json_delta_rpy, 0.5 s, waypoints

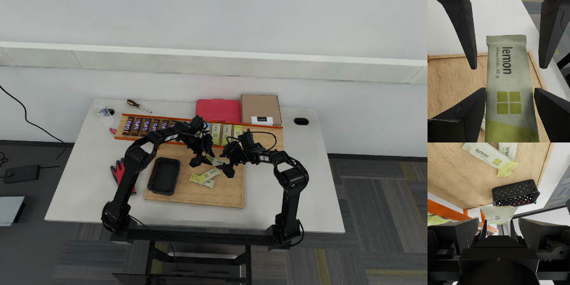R 318 -63 210, 6 78 -63, -96 21 18, 64. L 327 -20 207, -30 -69 -66, -96 23 19, 43. Camera -164 -39 1213, 51 1 -86, 7 -100 3

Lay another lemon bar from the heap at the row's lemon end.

{"right": {"position": {"x": -0.2, "y": 2.9, "z": -5.6}, "rotation": {"roll": -0.1, "pitch": 0.0, "yaw": -0.1}, "grip": 0.81}, "left": {"position": {"x": -0.1, "y": 0.0, "z": 0.0}, "grip": 0.37}}
